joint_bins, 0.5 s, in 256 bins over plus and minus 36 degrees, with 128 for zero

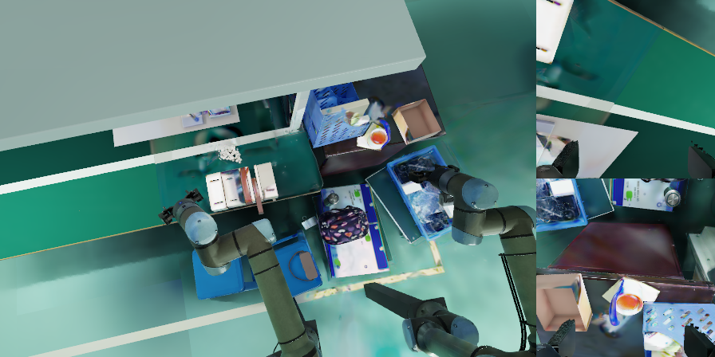R joints 86 -87 90 -121 -95 -7, 630 -232 380, 46 -10 -88, -2 99 -12, 87. L joints 103 -76 77 -126 -71 -8, 652 679 415, 44 45 -78, -51 84 19, 88. Camera 461 381 1378, 22 -3 -97, -16 -99 0

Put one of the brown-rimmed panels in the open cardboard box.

201 196 90 85 87 186 253 128 128 128 128 128 128 255
